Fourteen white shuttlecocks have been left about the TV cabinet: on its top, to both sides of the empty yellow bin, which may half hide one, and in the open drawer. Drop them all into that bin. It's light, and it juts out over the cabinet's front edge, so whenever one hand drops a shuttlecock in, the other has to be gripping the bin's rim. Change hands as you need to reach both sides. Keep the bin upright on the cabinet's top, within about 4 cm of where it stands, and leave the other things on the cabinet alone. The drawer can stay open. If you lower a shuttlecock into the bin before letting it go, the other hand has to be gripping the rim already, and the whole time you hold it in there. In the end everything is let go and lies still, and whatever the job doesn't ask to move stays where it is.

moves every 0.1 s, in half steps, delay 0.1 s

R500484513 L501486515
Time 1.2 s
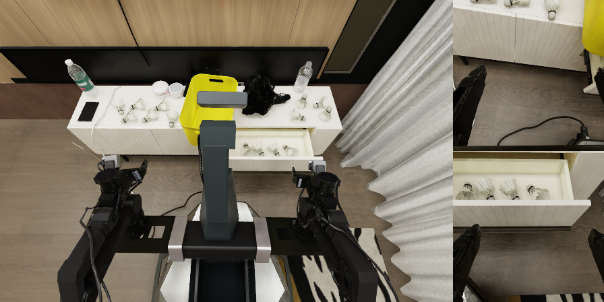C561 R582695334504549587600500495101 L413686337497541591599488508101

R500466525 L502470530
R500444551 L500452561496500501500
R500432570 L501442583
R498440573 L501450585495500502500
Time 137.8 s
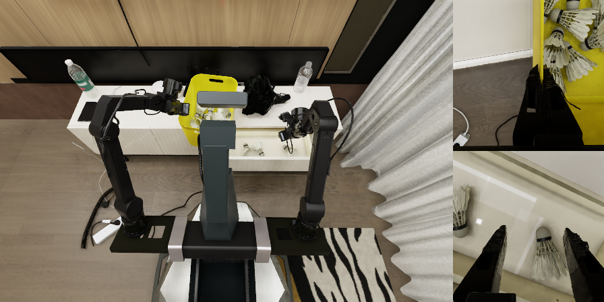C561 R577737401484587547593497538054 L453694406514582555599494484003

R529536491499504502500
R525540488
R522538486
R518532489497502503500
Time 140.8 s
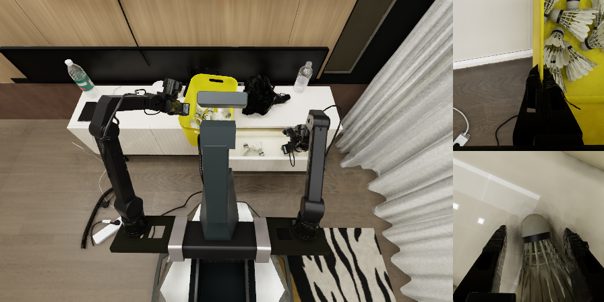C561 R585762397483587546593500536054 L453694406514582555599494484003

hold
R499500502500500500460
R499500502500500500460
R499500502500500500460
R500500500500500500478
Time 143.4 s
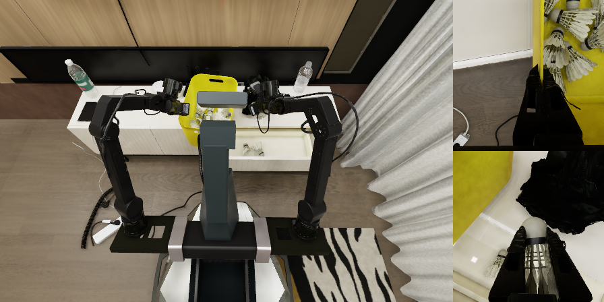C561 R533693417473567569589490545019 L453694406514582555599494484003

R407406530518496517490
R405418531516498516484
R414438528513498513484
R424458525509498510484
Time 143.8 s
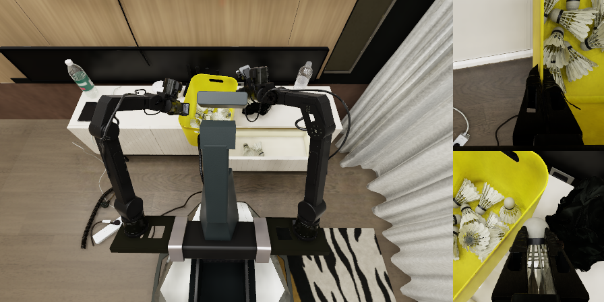C561 R517674423466555576590494544017 L453694406514582555599494484003

R430472525508500509490
R428474526508500509490
R449488514504498506490
R458496511502498505490
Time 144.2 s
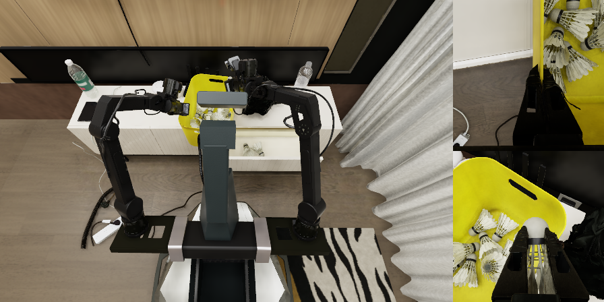C561 R504666428463547580590497544017 L453694406514582555599494484003

R462498512503500503490
R457494515503500503490
R456500512503500503490
R460504512
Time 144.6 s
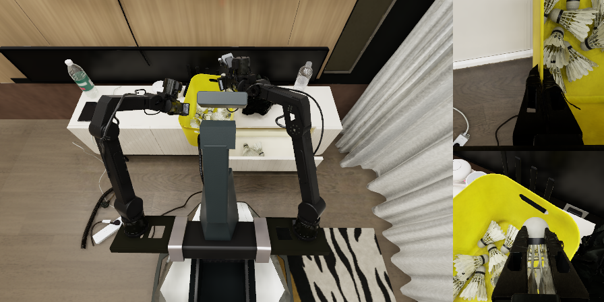C561 R498665431462545581590499543016 L453694406514582555599494484003

R465506509501500503490
R472504507
R479504506
R482502504
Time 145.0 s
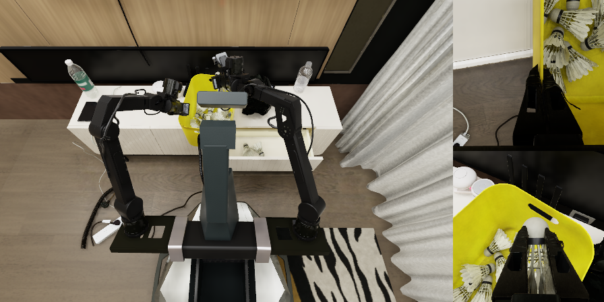C561 R492665432462543582590499543016 L453694406514582555599494484003

R482500504502500501490
R482502504
R484502505
R489502502
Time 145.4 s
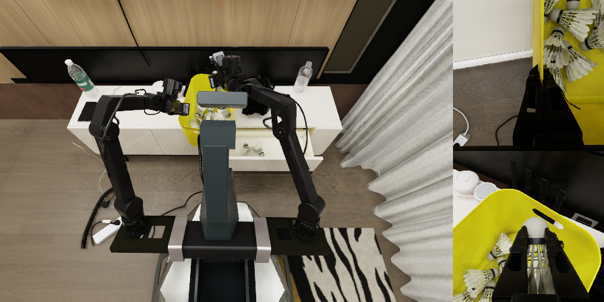C561 R490664433461542582590500543016 L453694406514582555599494484003

R493504502
R498504499
hold
hold
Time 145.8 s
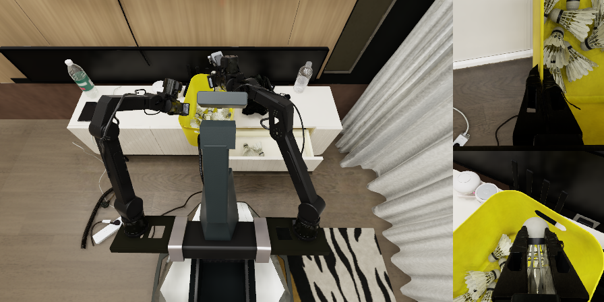C561 R488665434461542582590500543016 L453694406514582555599494484003

hold
hold
R511500493500500500538
R521500488498500499538
R544500475494500498529
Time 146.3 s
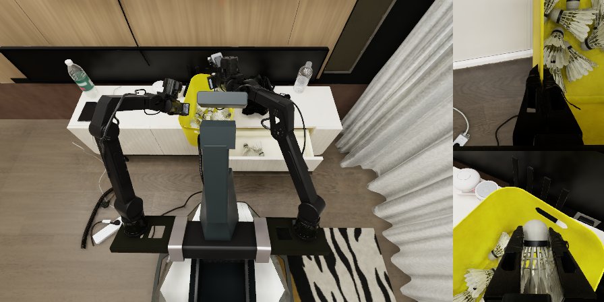C561 R489667433461544581590499543034 L453694406514582555599494484003

R565494469492500497510
R577494467491500495500
R578494469491502495500
R577502471489502496500
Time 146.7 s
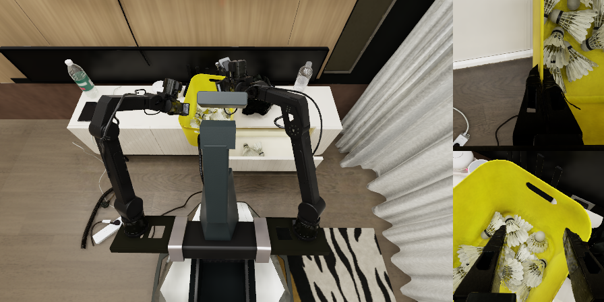C561 R499669426463551578590498544053 L453694406514582555599494484003

R574512470487500494500
R574520470484500492500
R572524469482502492500
R568530473482504492500
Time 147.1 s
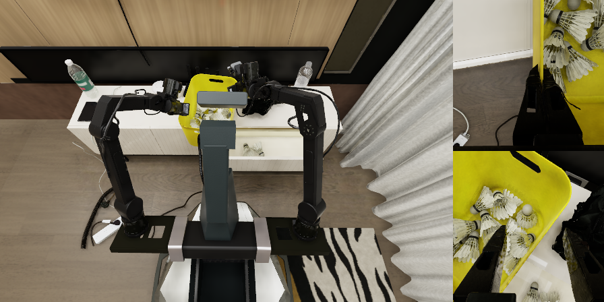C561 R511673421465560572590498544053 L453694406514582555599494484003

R563536471481502494500
R558544471479502493500
R558546471479504493500
R554550472479506493500
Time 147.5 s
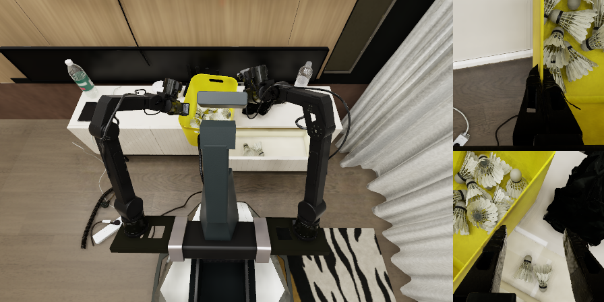C561 R522681415469571564590500544053 L453694406514582555599494484003

R550554471477506492500
R546560471477506494500
R543562472477506494500
R541562472479506495500
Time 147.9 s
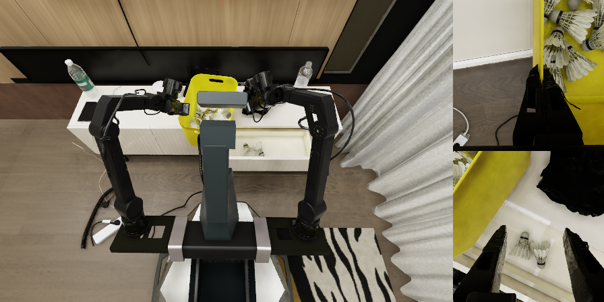C561 R532693409475582552592502540053 L453694406514582555599494484003

R537564472479506495500
R536568470479508495500
R533568471478508497500
R531570470478508497500
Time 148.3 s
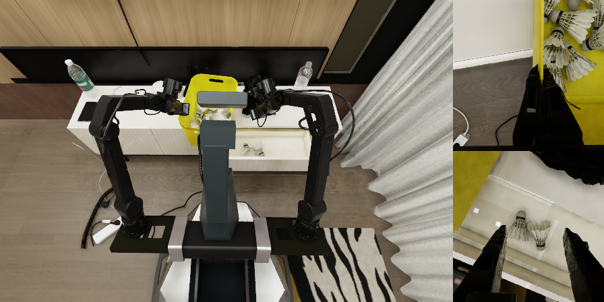C561 R538703404479588543593505536053 L453694406514582555599494484003

R532572473480508495500
R529572472480508497500
R527572471482508498500
R526574473482508498500
